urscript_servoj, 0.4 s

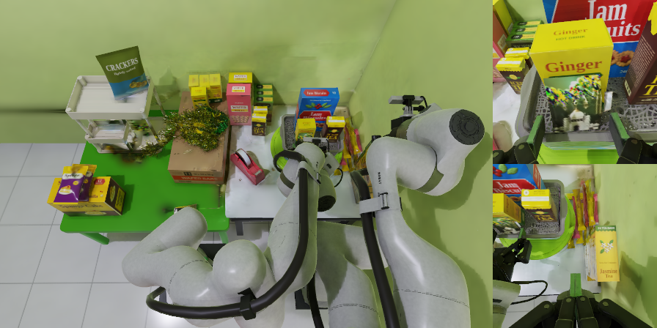R joints -9 -68 -19 -157 -9 117 -17, 294 -395 405, 47 0 -88, 0 -100 0, 0. L joints 43 -52 -99 -136 41 169 -109, 415 -203 191, 88 2 -47, 0 -100 -3, 80. Camera -176 17 1143, 47 1 -88, 0 -100 -1
servoj([-0.1647, -1.1925, -0.3258, -2.7480, -0.1527, 2.0396, -0.2920]) # right
rq_move(255) # right
servoj([0.7542, -0.9122, -1.7260, -2.3679, 0.7073, 2.9493, -1.8999]) # left
rq_move(30) # left

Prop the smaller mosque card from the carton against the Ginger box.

servoj([0.5935, -0.8263, -1.6048, -2.4113, 0.7122, 2.8564, -1.8447]) # left
rq_move(25) # left
